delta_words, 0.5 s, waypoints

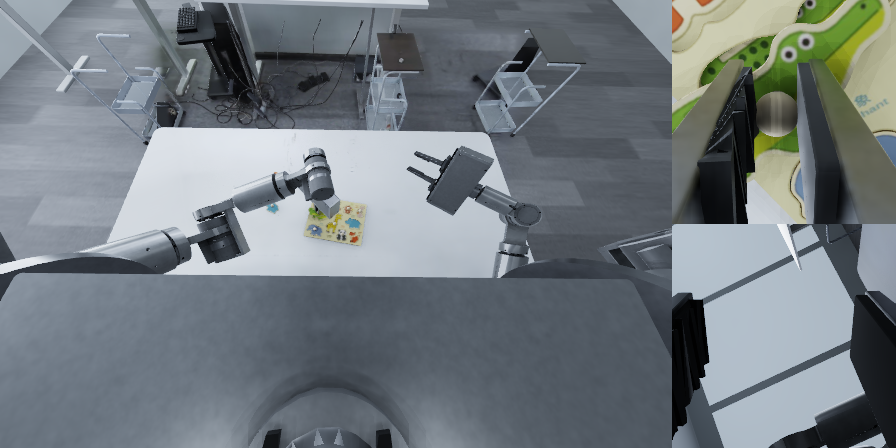R 240 505 407, -79 11 60, -18 90 -39, 41. L -48 741 369, -1 100 1, 69 1 -73, 11. Base. Head 0 68. Camera 794, 2 92 39, 100 -2 0

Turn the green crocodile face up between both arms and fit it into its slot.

R right 0 tipaway 0 close 1 L right 7 down 13 near 2 cw 1 close 2 B500500500 E500500
